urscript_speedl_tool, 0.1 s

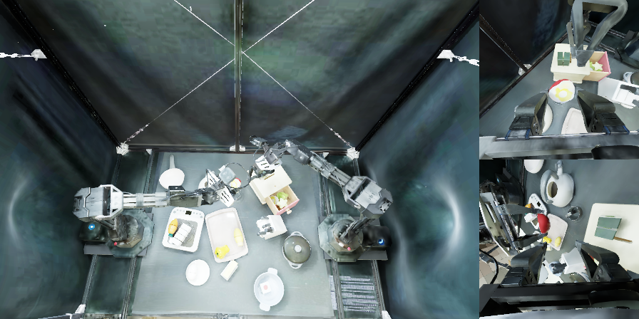R 70 1020 413, -56 79 -25, 65 61 45, 59. L -10 1039 398, 61 61 51, 63 2 -77, 48. Camera 1237, 1 90 44, 100 -1 0

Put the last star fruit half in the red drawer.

speedl(in_tool([0.032, -0.045, 0.080, 0.40, 0.04, -0.03]), a=5) # right
rq_move(1) # right
speedl(in_tool([0.000, 0.000, 0.000, 0.00, 0.00, 0.00]), a=5) # left
rq_move(235) # left
